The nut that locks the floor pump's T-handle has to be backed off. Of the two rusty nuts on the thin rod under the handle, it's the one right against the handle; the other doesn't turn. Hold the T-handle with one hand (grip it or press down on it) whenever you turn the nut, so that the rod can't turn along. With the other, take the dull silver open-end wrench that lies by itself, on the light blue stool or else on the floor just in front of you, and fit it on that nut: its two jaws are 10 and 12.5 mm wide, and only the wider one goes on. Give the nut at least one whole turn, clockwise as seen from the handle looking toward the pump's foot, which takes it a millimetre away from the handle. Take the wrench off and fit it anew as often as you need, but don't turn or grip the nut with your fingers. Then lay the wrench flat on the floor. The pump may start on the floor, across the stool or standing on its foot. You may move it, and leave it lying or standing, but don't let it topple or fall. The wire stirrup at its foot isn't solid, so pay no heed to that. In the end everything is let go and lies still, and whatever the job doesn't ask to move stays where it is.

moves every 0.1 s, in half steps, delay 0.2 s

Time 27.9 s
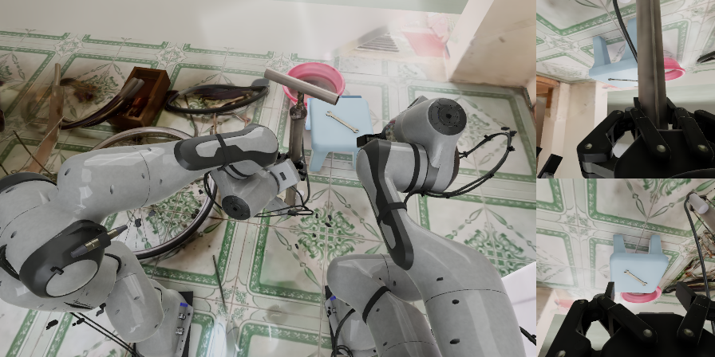C558 R574690390496587549400499493089e568646239 L519710395543550575413500550038e413619297

hold
hold
hold
hold
hold
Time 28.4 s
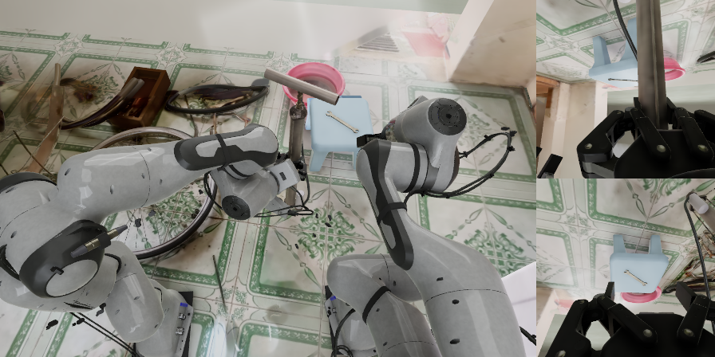C558 R574690390496587549400499493089e568646239 L519710395543550575413500550038e413619297

hold
hold
hold
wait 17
R494486479494504501460 L500508500
R489472458486510500460 L500512500
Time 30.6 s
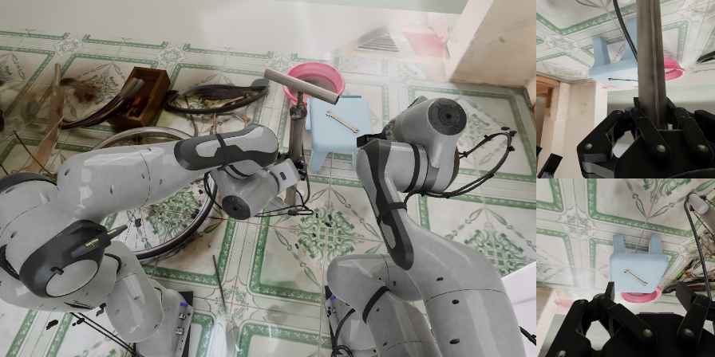C558 R574690390496587549400499493089e568646239 L519709395543550575413500550038e413619297

R481454437478516501460 L500520498
R479438425475520503460 L500526498
R479434423475522503460 L500528498
R479434421473522505460 L500530496
R478436419473522505460 L500530496
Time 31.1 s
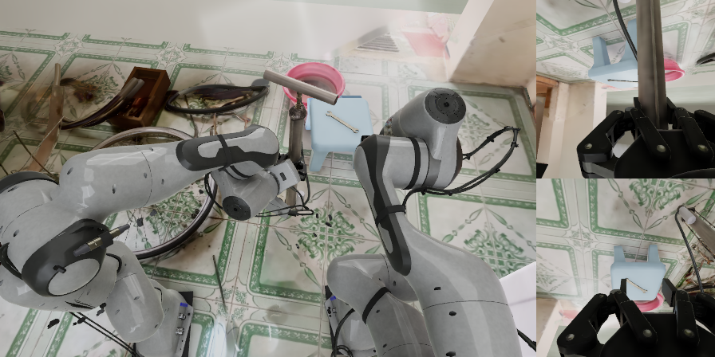C558 R571683379499593537400498502041e566648238 L519712395543551575413501549038e414619298

R477440423473522505464 L501528494504502502490
R466436431473522505474 L501524494
R457432436471524505484 L501522494
R452434446471522505493 L501520492
R441432469473520503500 L501518492
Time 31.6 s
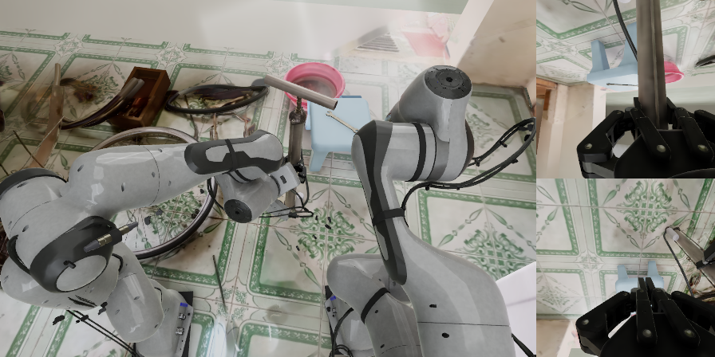C558 R567673366501597524401497513000e564647238 L519715396542550575413500549038e416619299

R431434490475518503500 L501516492
R427438503475516503500 L501516490
R421440517477514503500 L501518490
R420442527479512504500 L501520490
R422446531481512504500 L499522490
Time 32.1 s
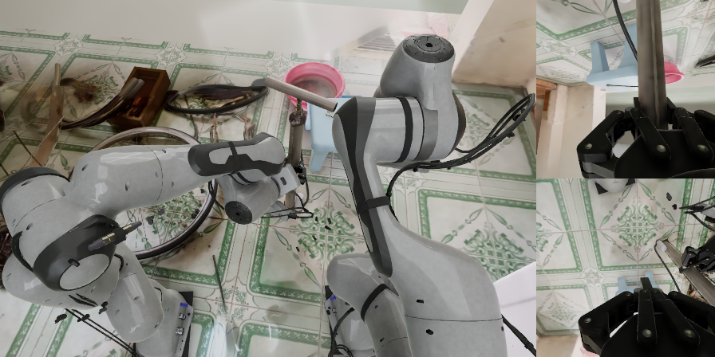C558 R555663362502599513402499521000e561642244 L519716396542550576413500549038e417619299

R423448533483512504500 L499524490
R430450530485510504500 L499526490
R437454525485508504500 L499528490
R445460520487508505500 L499530490
R456466517490508503500 L497530490
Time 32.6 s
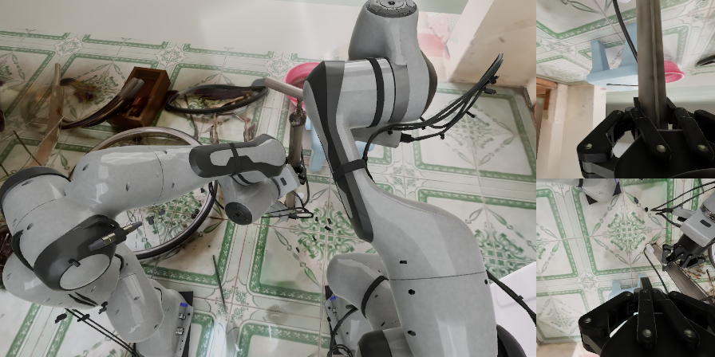C558 R541655367501600506403500526000e558633255 L519716396543549576413500549038e417619299

R462470514490508503500 L497530490
R467474508492506503500 L497530490
R471476507492506503500 L497530490
R473478505492506503500 L497530490
R475478505492506503500 L497530490
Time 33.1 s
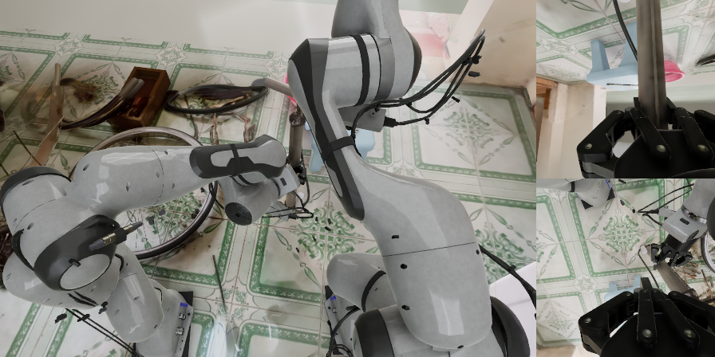C558 R536652370501600503404500527000e557629261 L519716396543548576413500549038e417619300

R475480505494506503500 L493530491
R477482503494506503500 L493530491496500503490
R482486502494504501500 L491530491496500503490
R486488498494504501500 L491530491494500503490
R488488499494504501500 L491530491494500503490
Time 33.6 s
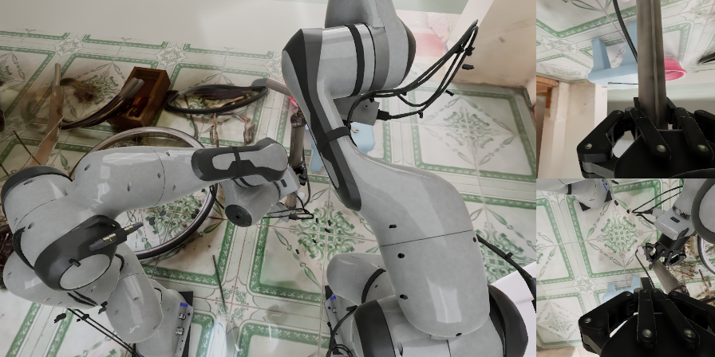C558 R534651371501600502404500528000e557628264 L520716396544547577413500550038e417619300

R490490497496504502500 L491530491494500503490
R490490497496504502500 L491530491494500503490
R492492497 L491530491494500503490
R494494499 L491530491494500503490
R498496500 L491530491494500503490
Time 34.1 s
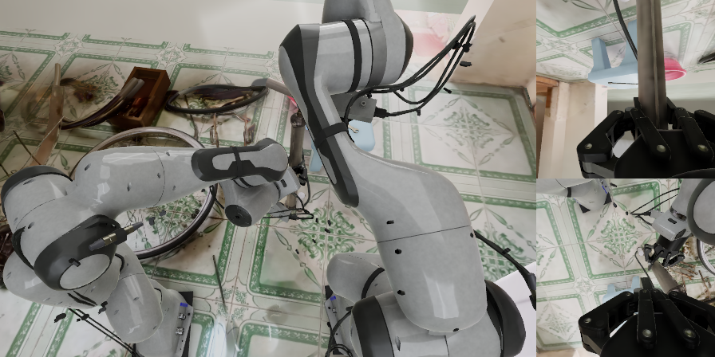C558 R533650371501600501404500529000e556627265 L520716396544547577413500550038e417619300

L491530491493500505490
L491530491493500505490
L491530491493500505490
L491530491493500505490
L491530491493500505490
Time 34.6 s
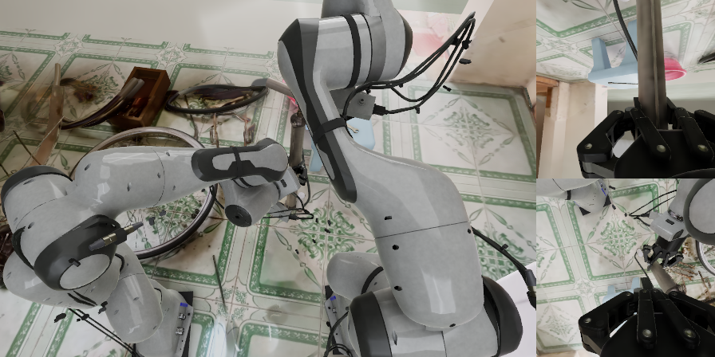C558 R532649371500600500405500530000e556627267 L520716396544547577413500550038e417619300

L491530491493500505490
L491530491493500505490
L491530491493500505490
L491530491493500505490
L491530491493500505490
L491530491493500505490
L491530491493500505490
L491530491493500505490
R499502512 L493522493496500503490
R499502524 L497516494498500502490
R497502540 L497510496500500500490
R497502556 L498506496
R495500572 L498506496
R494498582 L498506496
R495498588 L498506496
R495496590 L498506496
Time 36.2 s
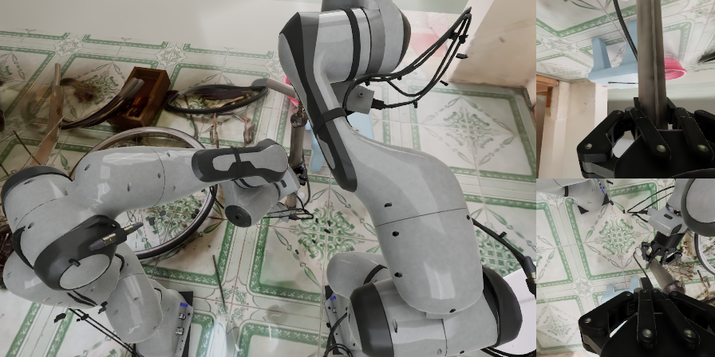C558 R532650376499600499404500530000e556625271 L520716396544547577413500550038e417619300

R497496588 L498506496
R499496589 L498506496
R502496585505500495500 L498506496
R502496583505500495500 L498506496
R503496575505500495500 L498506496
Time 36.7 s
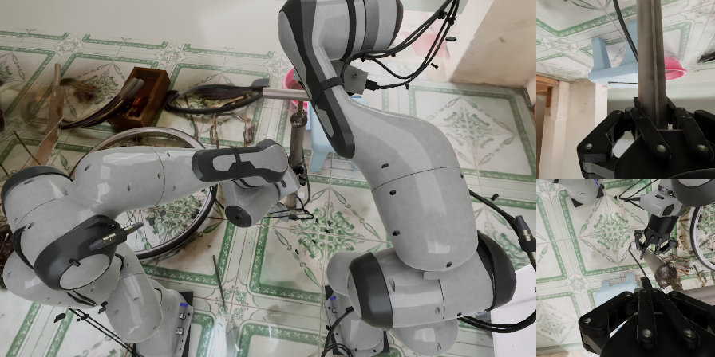C558 R530650389498600498405498530000e556621282 L520716396544547577413500550038e417619300

R504496569505500495500 L498506496
R503496559505500495500 L498506496
R504496551505500493500 L498506496
R515496540507500493500 L498506496
R528494532507500493500 L498506496
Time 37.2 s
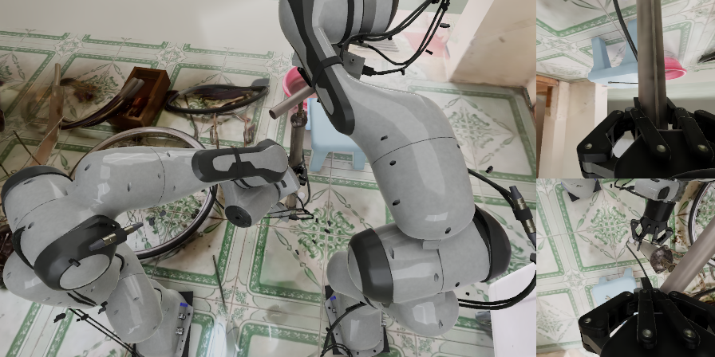C558 R530650395497600497405498530000e557620288 L520716396544547577413500550038e417619300

R555494531507500495500 L498506496
R577494531507500495500 L498506496
R567496528505498495500 L498506496
R547498524505496495500 L498506496
R526500519505494495500 L498506496
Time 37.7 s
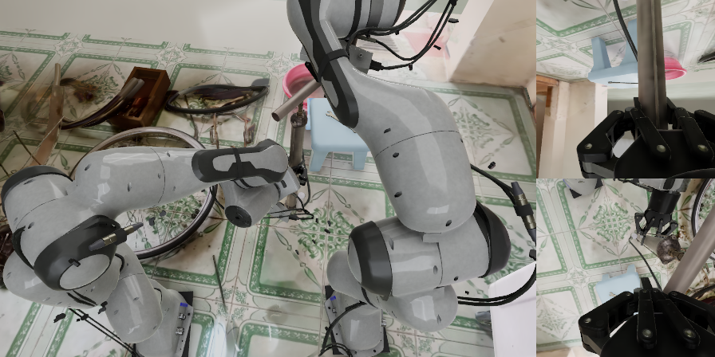C558 R537649398497600498405498532000e557620290 L520716396544547577413500550038e417619300

R514502516505494495500 L498506496
R514502516505494493500 L498506496
R514502516505494493500 L498506498
R510502515505496495500 L498506498
R505502513 L498506498
